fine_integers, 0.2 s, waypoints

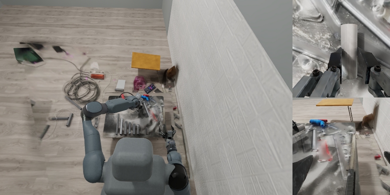R 409 -211 119, 94 14 -32, 15 -99 -1, 101. L 614 22 50, 31 -16 -94, -46 -89 0, 22. Camera -81 -47 1403, 51 1 -86, 3 -100 1
40881,-21070,11908,-24691,-1788,-17786,10140,61393,2173,4982,29263,-7216,5197,2230

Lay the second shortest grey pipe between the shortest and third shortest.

40881,-21070,11908,-24690,-1788,-17786,10140,61394,2152,4983,29280,-7323,5224,1182
